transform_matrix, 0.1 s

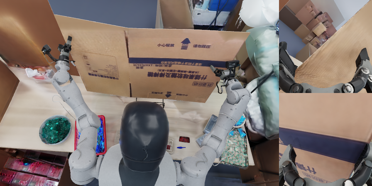R 647 -468 530, 96 26 -1, 26 -96 -1, 121. L 696 491 599, 95 2 30, -23 -60 77, 121. Camera -104 4 1348, 52 2 -85, 7 -100 2
right matrix: 0.016 0.265 0.964 0.647 -0.006 -0.964 0.265 -0.468 1.000 -0.010 -0.014 0.530; gripper: 0.121
left matrix: -0.200 -0.227 0.953 0.696 0.798 -0.602 0.024 0.491 0.568 0.766 0.301 0.599; gripper: 0.121

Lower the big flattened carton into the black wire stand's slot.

right matrix: -0.055 0.298 0.953 0.627 0.001 -0.955 0.298 -0.452 0.999 0.018 0.052 0.570
left matrix: -0.160 -0.245 0.956 0.683 0.791 -0.612 -0.024 0.471 0.591 0.752 0.291 0.633
